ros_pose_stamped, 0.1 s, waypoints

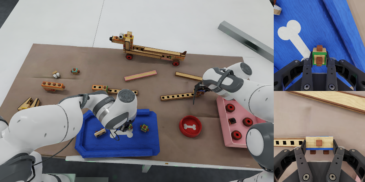R 584 -379 47, 22 28 -94, 13 -96 -25, 64. L 333 49 27, -1 0 -100, 90 -43 -1, 32. Camera 0 -1 975, 51 1 -86, 6 -100 2
right_pose: {position: {x: 0.5837, y: -0.3788, z: 0.0466}, orientation: {x: -0.982, y: -0.052, z: -0.117, w: 0.136}}
right_gripper: {position: 0.0641}
left_pose: {position: {x: 0.3326, y: 0.0491, z: 0.0273}, orientation: {x: -0.847, y: -0.532, z: 0.002, w: 0.002}}
left_gripper: {position: 0.0317}

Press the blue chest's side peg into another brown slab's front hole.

right_pose: {position: {x: 0.5816, y: -0.3773, z: 0.0447}, orientation: {x: -0.980, y: -0.064, z: -0.165, w: 0.094}}
right_gripper: {position: 0.0248}
left_pose: {position: {x: 0.3327, y: 0.0493, z: 0.0270}, orientation: {x: -0.847, y: -0.532, z: 0.002, w: 0.002}}
left_gripper: {position: 0.0000}
